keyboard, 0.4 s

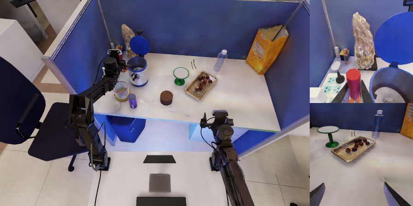R 314 793 412, 5 25 97, 100 -5 -4, 88. L -218 690 737, 6 23 97, 100 0 -6, 17. Camera 916, -1 85 52, 100 1 0

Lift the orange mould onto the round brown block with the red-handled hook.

L> r19 x15
